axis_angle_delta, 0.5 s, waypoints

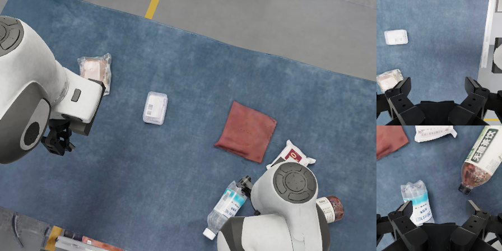R 295 -181 118, 1 -1 -100, -53 -85 0, 85. L 329 240 323, 1 -1 -100, -100 1 -1, 85. Camera 147 -40 1019, 32 8 -94, 25 -97 0

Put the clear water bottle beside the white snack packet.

right position: -0.8 5.5 -0.4; rotation: 0.07 0.05 1.00 8.5
